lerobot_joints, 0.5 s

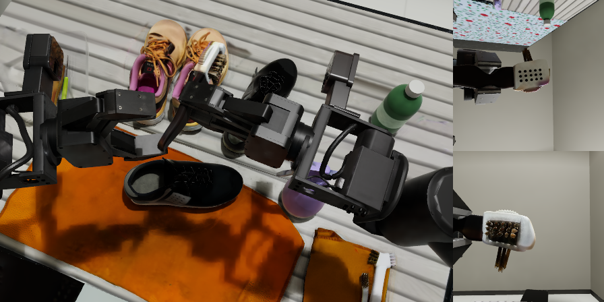R joints -52 -40 64 -116 -154 20 -8, 357 122 391, 6 100 3, 0 3 -100, 25. L joints 29 54 25 -138 157 36 17, 320 135 392, 45 -89 -4, 0 -4 100, 106. Camera 163 16 826, 32 11 -94, 33 -94 0
{"right_j1.pos": -52.0, "right_j2.pos": -40.2, "right_j3.pos": 63.7, "right_j4.pos": -116.5, "right_j5.pos": -153.8, "right_j6.pos": 19.8, "right_j7.pos": -8.5, "right_grip.pos": 24, "left_j1.pos": 29.3, "left_j2.pos": 54.2, "left_j3.pos": 24.9, "left_j4.pos": -137.5, "left_j5.pos": 156.9, "left_j6.pos": 36.3, "left_j7.pos": 16.8, "left_grip.pos": 100}

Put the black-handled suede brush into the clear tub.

{"right_j1.pos": -52.0, "right_j2.pos": -40.2, "right_j3.pos": 63.7, "right_j4.pos": -116.5, "right_j5.pos": -153.8, "right_j6.pos": 19.8, "right_j7.pos": -8.5, "right_grip.pos": 0, "left_j1.pos": 29.8, "left_j2.pos": 54.1, "left_j3.pos": 25.1, "left_j4.pos": -137.8, "left_j5.pos": 157.1, "left_j6.pos": 36.0, "left_j7.pos": 16.5, "left_grip.pos": 62}
